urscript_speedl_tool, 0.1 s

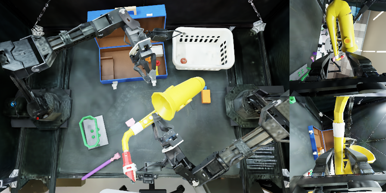R 18 584 59, -58 2 82, 12 -99 11, 37. L 7 552 182, 44 24 -87, 25 -96 -13, 48. Camera 860, -2 98 22, 100 2 0

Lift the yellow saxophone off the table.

speedl(in_tool([-0.004, 0.020, 0.024, -0.13, 0.05, 0.00]), a=5) # right
rq_move(255) # right
speedl(in_tool([0.000, 0.005, 0.014, -0.06, 0.00, -0.03]), a=5) # left
rq_move(49) # left
